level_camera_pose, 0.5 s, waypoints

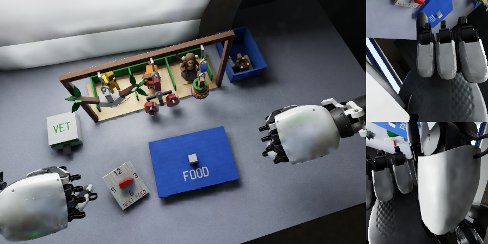R 213 525 164, 0 100 0, 97 0 23, 30, tips 22 102 80, 26 49 87, 23 74 8, 41 72 -2, 58 70 -13. L -239 515 56, 2 100 -5, 97 -1 26, 92, tips 30 -133 70, 33 -17 82, 15 -76 6, 30 -74 -6, 46 -72 -18. Camera 636, 0 93 37, 100 0 0
R553631291500600500597500523030t500500500i500500500m500500500r500500500l500500500 L440629264502600495597499526092t500500500i500500500m500500500r500500500l500500500

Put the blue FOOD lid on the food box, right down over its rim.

R554631291500600500597500522036i500501500 L440629264502600494597500526096t500501500i500499500
